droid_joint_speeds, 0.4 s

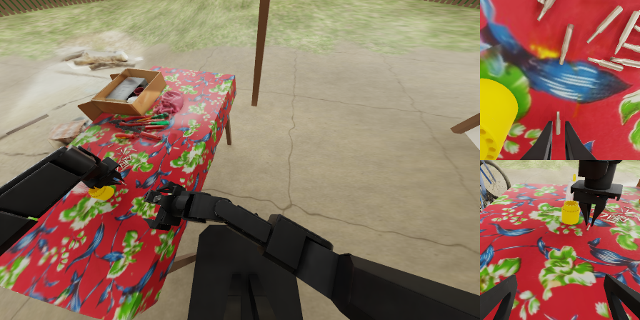R joints -9 -7 62 -88 -7 21 25, 309 294 92, 10 96 -27, 99 -11 0, 83. L joints 7 -59 -20 91 84 68 -63, 413 505 21, 0 0 -100, 86 -51 0, 11. Torso joints 71. Base. Camera 217 26 521, 51 1 -86, 1 -100 0

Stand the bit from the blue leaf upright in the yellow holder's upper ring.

[0.00, 0.00, 0.00, 0.00, 0.00, 0.00, 0.00, 0.18, 0.00, 0.02, 0.00, -0.02, -0.01, 0.00, 0.01, 0.89, 0.000, 0.000, 0.000, 0.000]
